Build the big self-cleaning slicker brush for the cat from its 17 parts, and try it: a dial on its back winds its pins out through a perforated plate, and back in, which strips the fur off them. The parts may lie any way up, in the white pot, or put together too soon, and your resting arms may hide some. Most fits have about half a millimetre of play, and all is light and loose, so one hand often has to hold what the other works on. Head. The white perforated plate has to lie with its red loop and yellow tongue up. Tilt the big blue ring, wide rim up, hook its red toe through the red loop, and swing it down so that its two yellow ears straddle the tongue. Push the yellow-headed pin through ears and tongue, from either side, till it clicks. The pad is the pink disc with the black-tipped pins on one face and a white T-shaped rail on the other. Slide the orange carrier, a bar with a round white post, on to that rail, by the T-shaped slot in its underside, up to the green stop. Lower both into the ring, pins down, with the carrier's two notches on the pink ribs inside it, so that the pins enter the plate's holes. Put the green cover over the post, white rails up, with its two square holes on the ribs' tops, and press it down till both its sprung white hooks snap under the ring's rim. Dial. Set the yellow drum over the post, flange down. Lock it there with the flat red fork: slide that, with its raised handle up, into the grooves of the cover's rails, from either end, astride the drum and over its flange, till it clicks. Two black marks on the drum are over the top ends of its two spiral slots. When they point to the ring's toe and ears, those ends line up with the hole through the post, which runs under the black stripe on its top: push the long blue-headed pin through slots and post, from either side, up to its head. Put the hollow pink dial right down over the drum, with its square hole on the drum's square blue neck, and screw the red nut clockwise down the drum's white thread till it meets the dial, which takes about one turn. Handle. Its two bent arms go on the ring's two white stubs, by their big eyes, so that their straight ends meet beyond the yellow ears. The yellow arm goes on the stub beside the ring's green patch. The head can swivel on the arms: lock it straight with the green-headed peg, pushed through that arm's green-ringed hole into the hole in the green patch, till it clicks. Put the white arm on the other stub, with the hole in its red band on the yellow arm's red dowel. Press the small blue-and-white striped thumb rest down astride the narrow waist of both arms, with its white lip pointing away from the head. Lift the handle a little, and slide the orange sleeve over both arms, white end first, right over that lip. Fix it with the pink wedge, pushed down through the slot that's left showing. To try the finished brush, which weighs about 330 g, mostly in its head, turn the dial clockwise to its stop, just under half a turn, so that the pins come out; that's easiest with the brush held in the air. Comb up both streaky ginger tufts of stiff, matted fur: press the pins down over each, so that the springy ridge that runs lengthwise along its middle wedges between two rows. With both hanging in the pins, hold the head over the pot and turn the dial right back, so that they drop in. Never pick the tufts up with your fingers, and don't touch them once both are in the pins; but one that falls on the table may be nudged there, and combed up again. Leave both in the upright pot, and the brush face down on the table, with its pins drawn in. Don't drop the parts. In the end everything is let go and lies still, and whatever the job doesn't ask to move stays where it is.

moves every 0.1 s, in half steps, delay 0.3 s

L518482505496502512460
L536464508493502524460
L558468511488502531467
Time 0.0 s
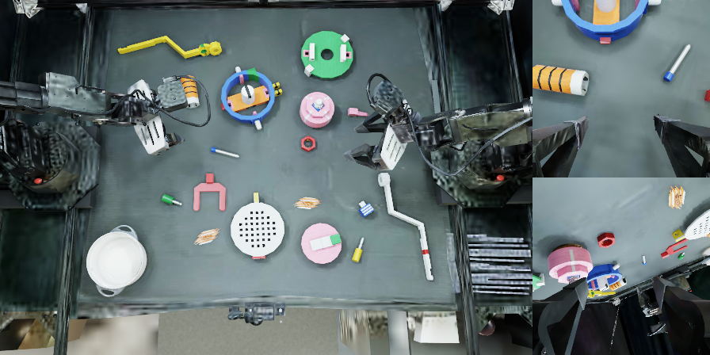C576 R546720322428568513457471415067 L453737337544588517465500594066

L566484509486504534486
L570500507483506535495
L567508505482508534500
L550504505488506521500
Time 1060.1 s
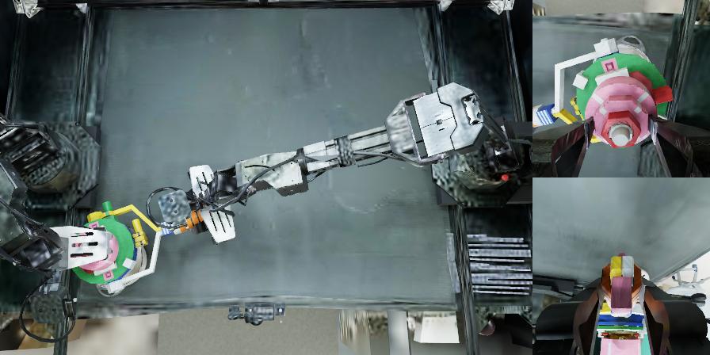C576 R462727281442578477536500407032 L424707267502600501600498509051

R502500501500500500470 L498512503
L499512502
L499512502
L498512503
L498512503
L499512502
L498512503
L498512503
L498512503
L499512502
L498512503
L498512503
L498512503
L499512502
L499512502
L499512502
L499512502
L498512503
L498512503
L497512501
L497512501
L499512502
L498512503
L498512503
L496512502
L497512501
L498512503502476501490
L498512503502452501490
L497512505500422500490
L497510505500402500490
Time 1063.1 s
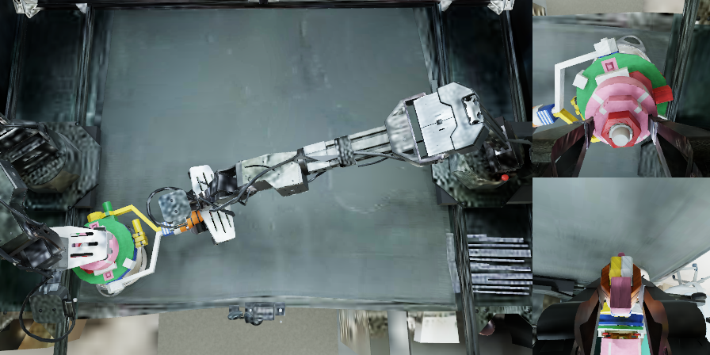C576 R463727281442578477536500407032 L424707267502600501599498513051

L496510502498388499490
L498510503497380501490
L498510503497378501490
R501504498 L499510504497378501490
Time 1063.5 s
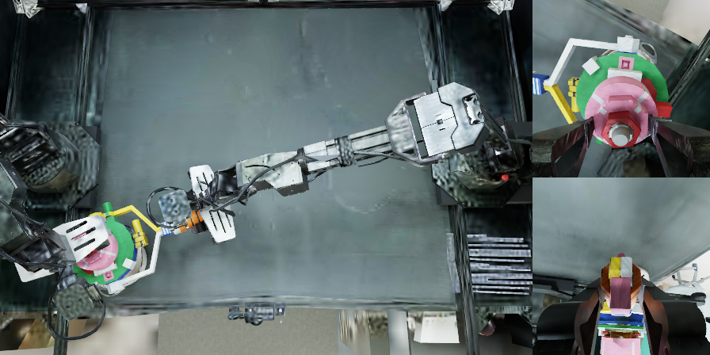C576 R463727281441578477536500407032 L423707267503600500577498563051

L498510503497380501490
R499504497 L497510505497380501490
L498510506499386502490
L499510504500392500490
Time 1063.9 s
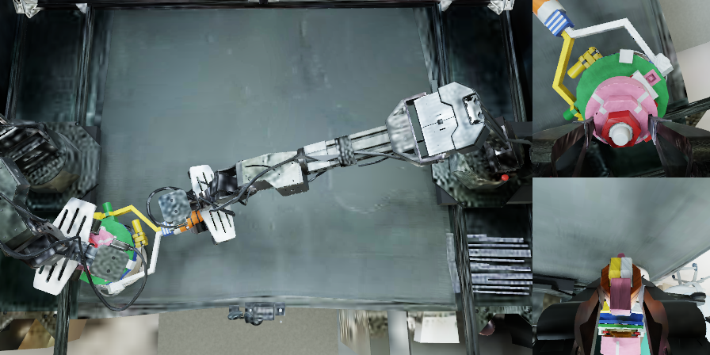C576 R463727281441578477536500407032 L422707266503600498511502599051

L498510506500406500490
L500510507500420500490
R500504500 L497512508501434503490
L498512506502444504490
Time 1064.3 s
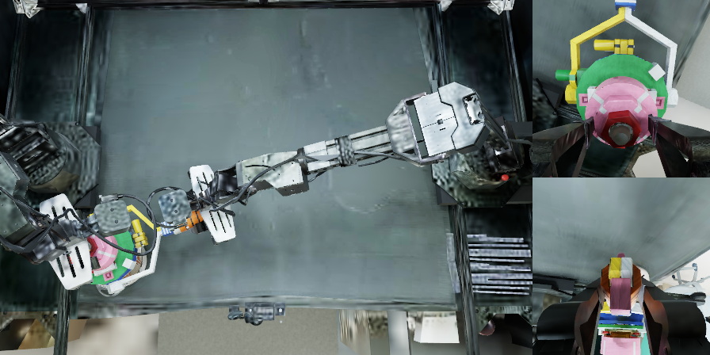C576 R463727281441578477536500407032 L422707265505600497446506584051

L498512506503452502490
L497512505503456502490
L498512506503462502490
L497510505503466502490
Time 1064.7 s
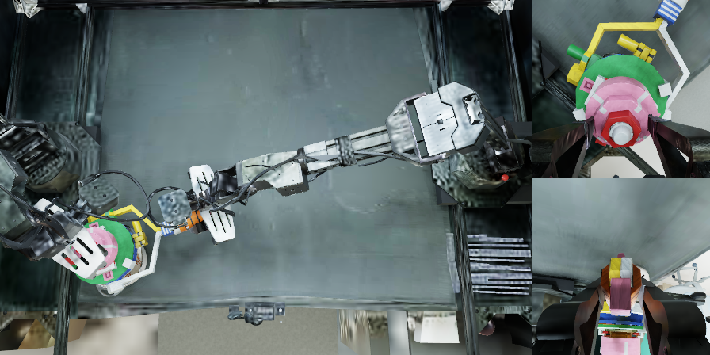C576 R463727281441578477536500407032 L422707265506600496419507558051

L497512505503468502490
L495512507503468502490
L497512505503470502490
L497512505503472502490
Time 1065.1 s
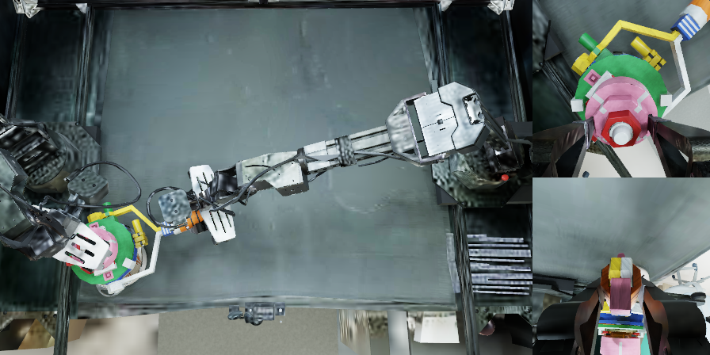C576 R463727281441578477536500407032 L423707265507600497408507539051

L497510505503470502490
L500500500500500500490
L500500500500500500490
hold
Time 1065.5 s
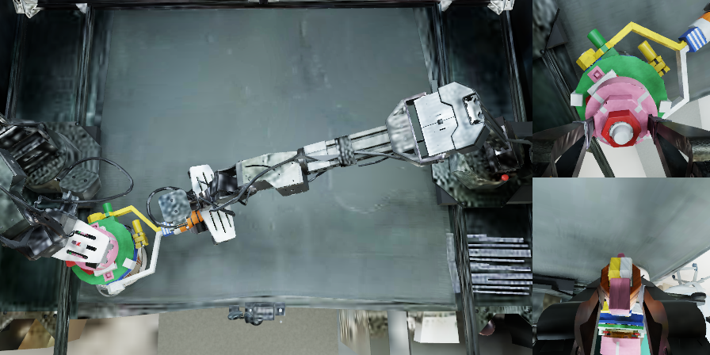C576 R463727281441578477536500407032 L423707265508600497404509526052

L499504502
R502504501 L499506502
R502504501502500501532 L502506501
R502504501500500500532 L500506500
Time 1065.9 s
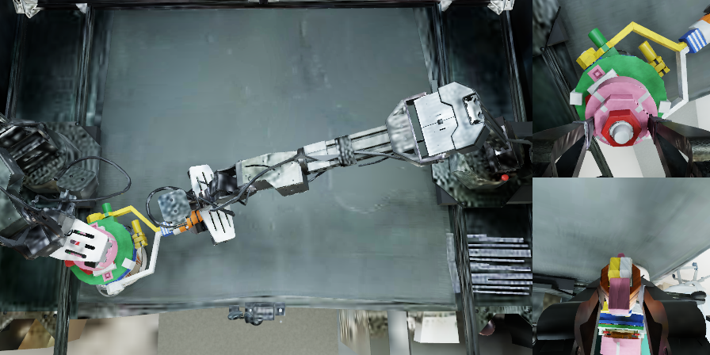C576 R462726281441578477536500407032 L423706265508600496404509527051

R502504501500500500527 L502506501
R503506499501500498507 L501506503
R503506499 L501506503
R503504499 L501506503
R501504498 L501508503
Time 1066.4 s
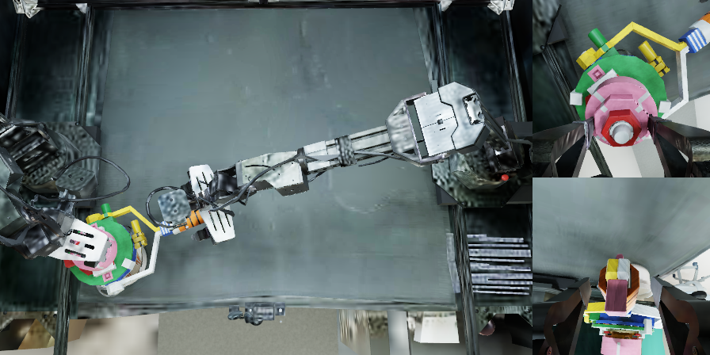C576 R462726281441577477536500407062 L423706265509600496404509526051

R501504498 L501508503
L501508503
R515476503 L502508501
R530452509 L502508501
R541428514 L501508503
R545416516 L502506501
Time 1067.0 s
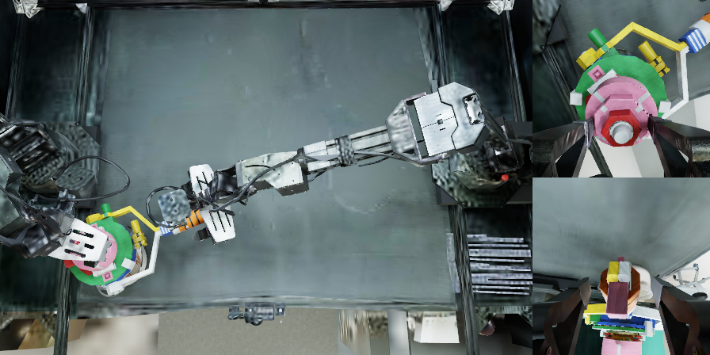C576 R463727282442578478536500407062 L423706265509600496404510525051

R533440513 L501508503
R543456522500504500500 L513508506
R558464528499508497500 L525508513
R565460533499510497500 L531510514
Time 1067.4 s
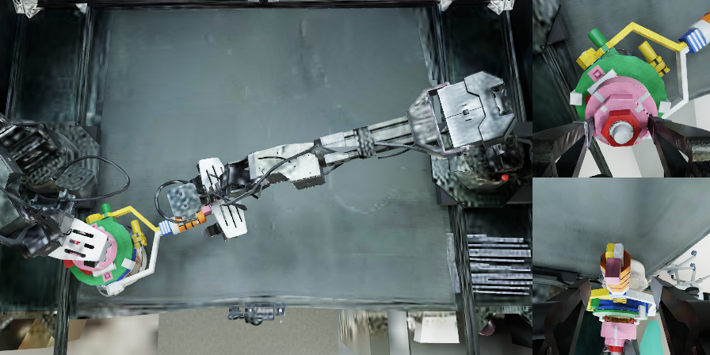C576 R469716283442578477537500407062 L423706265509600496404510525051

R571468534500510493500 L544508521505498503490
R575476535501512491500 L553508522504498505490
R580484539501512491500 L562506523504496505490
R556490529502510494500 L545506519505496503490
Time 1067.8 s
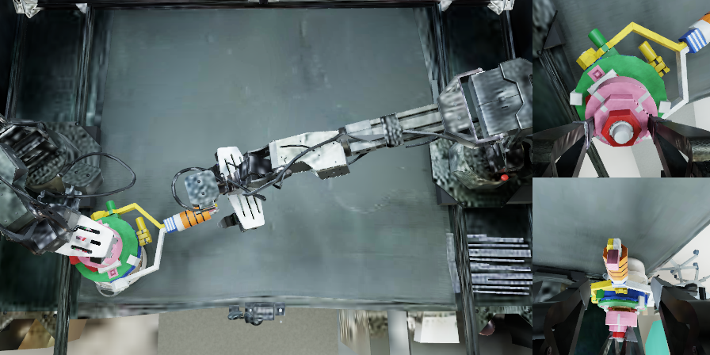C576 R480710287443580480532499405062 L426706267508600496404509526051

R557490530502510494500 L548506519
R568492532501510491500 L551508521
R577486536501512491500 L562506526504498505490
R557494527502510494500 L548506521502496504490
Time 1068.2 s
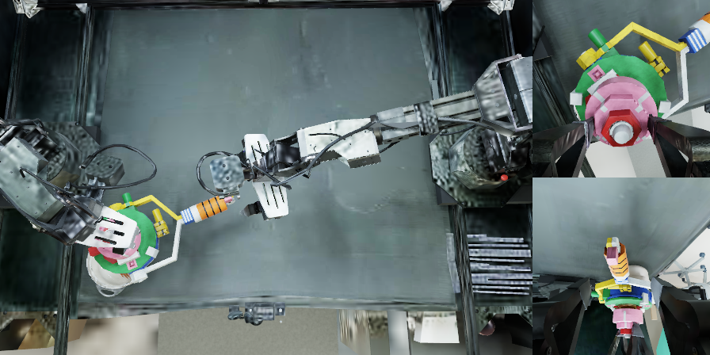C576 R490708292445582484525498403062 L434707270508600497404508525051

R558496528502510494500 L547506520
R566496531501510491500 L548508521504498505490
R579494537501512488500 L559508527504498505490
R557500530502510489500 L546506522
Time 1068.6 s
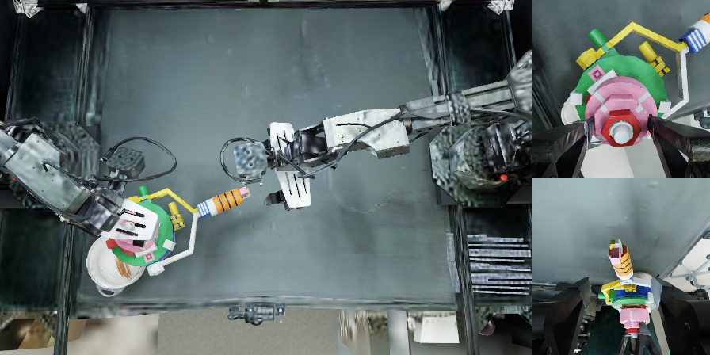C576 R501705296447584487519497402062 L443707274507600498403507525051

R557502530502510489500 L540512520
R567506534502510489500 L541518518
R578504542501514488500 L545524519
R554508530501510491500 L536518518
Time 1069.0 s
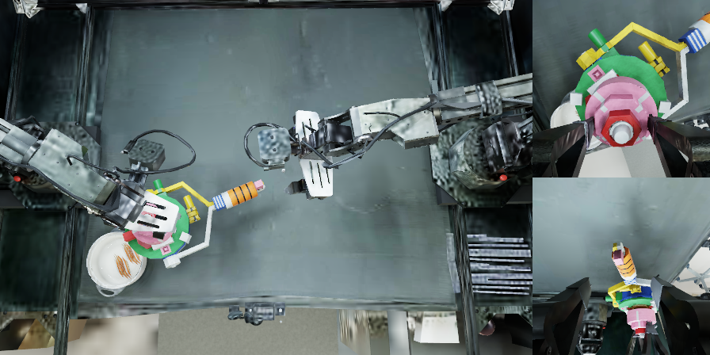C576 R512703301451587491513497401062 L450707277506600499403506525051

R554512530501510488500 L530520513503498502490
R563514536502512487500 L528524509
R571512544502514487500 L530532513
R576514548502516487500 L532532517
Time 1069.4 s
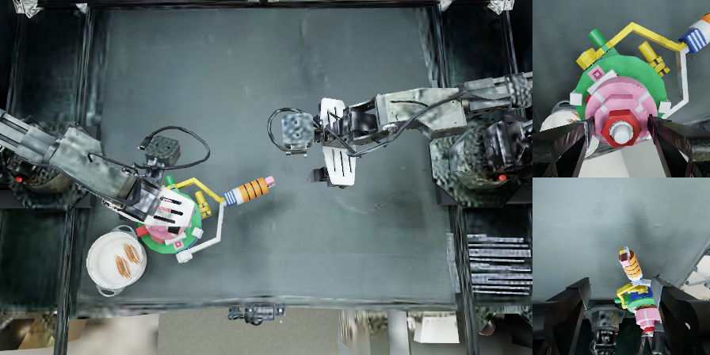C576 R522701307454589494506497400062 L455710279505600500403505524051

R577514546500516486500 L527534517
R577516546501516484500 L526534515
R576516548501516484500 L525536517
R576518545501514484500 L523538516
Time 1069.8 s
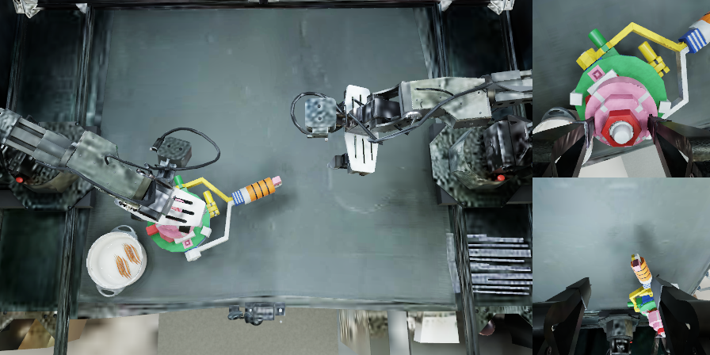C576 R535701314458591499497497400062 L460714281505600500403505524051

R573518543500514486500 L520538516502498504490
R552518531501508488500 L514528515
R543520525501506488500 L506518512
R538520522501506488500 L503510507
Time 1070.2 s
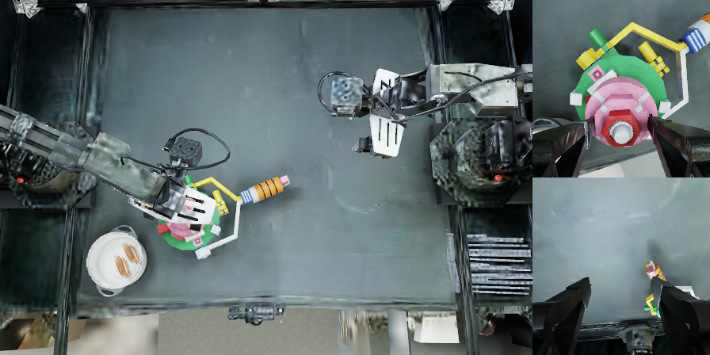C576 R547701322464593503487498401062 L464719282505600500403505524051

R537518521499506487500 L503508507
R534518518499506487500 L504508508
R529518515500504490500 L503508507
R523520513500502490500 L503506507
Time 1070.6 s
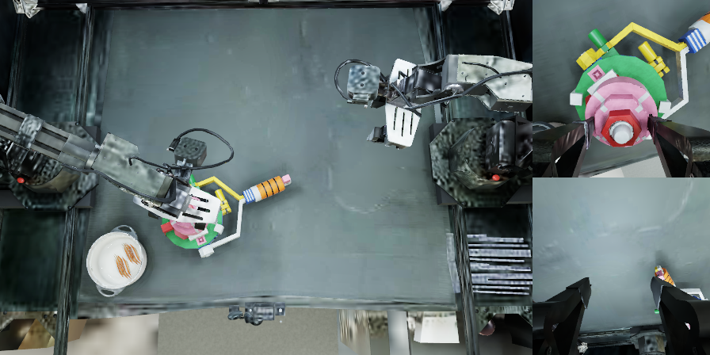C576 R554701326467594505482499402062 L464721283505600500403504524051

R518518510500500490500 L502504504
R516520509500500490500 L502504504
R515518506498502492500 L501504506
R515518506500500493500 L501504506
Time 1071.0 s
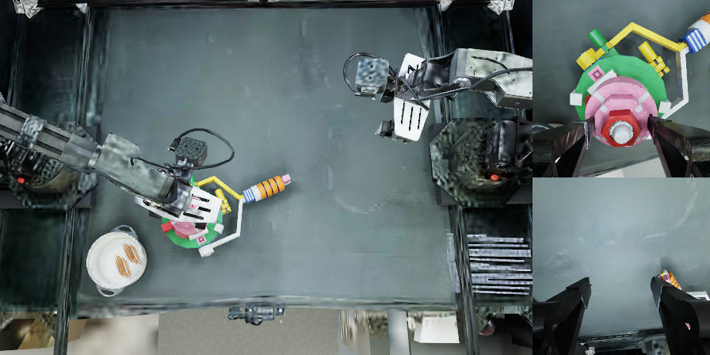C576 R557701328469595506479499402062 L464721283504600501403504524051

R517518507498500492500 L502502504
R513518506498500492500 L502502504
R507520505498500492500 L501504506
R504520501498500492500 L502502504
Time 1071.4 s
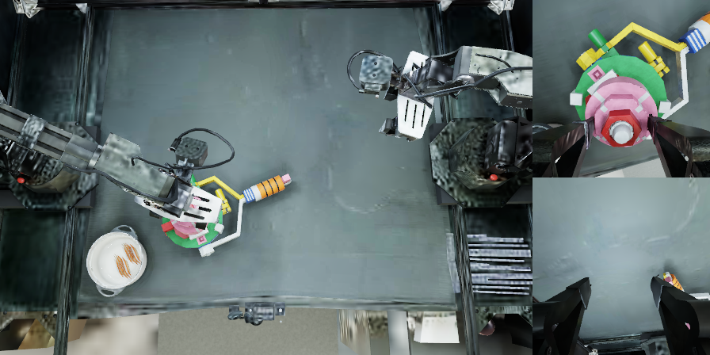C576 R559701329469595506478500402062 L464721283504600501403504524051

R503518499500498493500 L502502504
R504518498498498492500 L502502504
R503518499498498492500
R503518499498498492500
R503518499500498493500 L502502504
R502518501499498494500
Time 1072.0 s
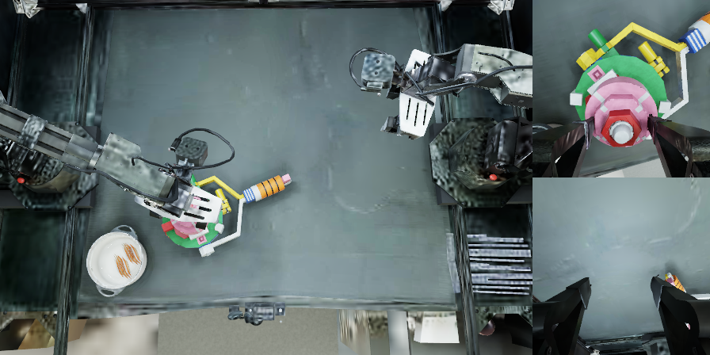C576 R560701330470595507478500403062 L464721283504600501403504524051

R502518501499498494500
R503518499500498493500
R503518499498498492500
R501518498497498493500
R503518499498498492500
R503516499500498493500
R503518499500498493500
R502518501499498494500
